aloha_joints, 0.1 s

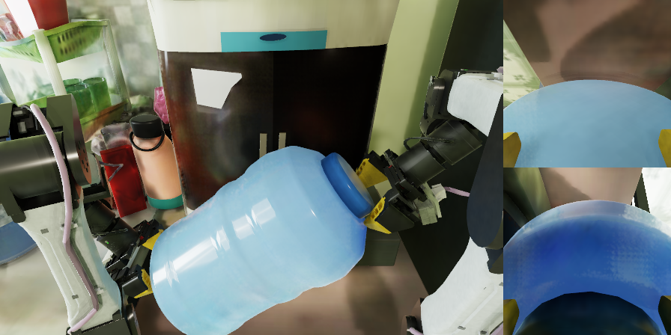R joints -13 77 69 -89 -41 76, 209 -167 300, 5 65 -76, -100 3 -5, 94. L joints 27 94 45 -60 31 -61, 197 234 131, -1 -58 -81, 100 3 -3, 94. Camera -243 -1 645, 85 6 -52, 5 -100 -3
[0.463, 1.636, 0.793, -1.044, 0.540, -1.057, 1.00, -0.224, 1.352, 1.209, -1.546, -0.707, 1.319, 1.00]

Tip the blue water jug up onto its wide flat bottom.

[0.410, 1.631, 0.764, -1.094, 0.669, -1.071, 1.00, -0.202, 1.321, 1.258, -1.623, -0.811, 1.354, 1.00]
